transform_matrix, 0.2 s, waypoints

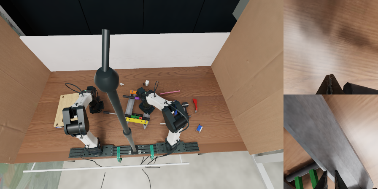R 260 -92 66, 0 3 -100, -69 -72 -2, 9. L 280 253 62, -3 -14 -99, 24 -96 13, 2. Camera -149 -35 1010, 51 -3 -86, -5 -100 0
right matrix: 0.722 -0.692 -0.001 0.260 -0.691 -0.722 0.028 -0.092 -0.020 -0.020 -1.000 0.066; gripper: 0.009
left matrix: 0.971 0.237 -0.030 0.280 0.230 -0.962 -0.144 0.253 -0.063 0.133 -0.989 0.062; gripper: 0.002

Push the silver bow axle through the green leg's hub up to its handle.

right matrix: 0.721 -0.691 -0.055 0.248 -0.693 -0.721 -0.031 -0.106 -0.018 0.060 -0.998 0.049; gripper: 0.008
left matrix: 0.986 0.160 -0.041 0.280 0.151 -0.975 -0.160 0.256 -0.066 0.151 -0.986 0.061
